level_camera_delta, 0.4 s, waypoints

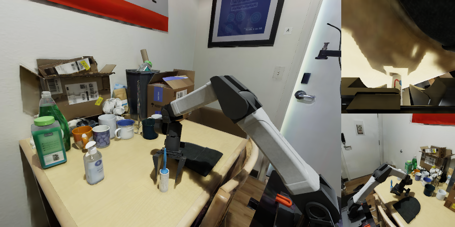R 6 384 427, -9 90 -42, 98 1 -19, 66. Camera 425, 2 33 95, 100 -5 0

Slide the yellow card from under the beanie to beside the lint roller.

R510494580561482506499
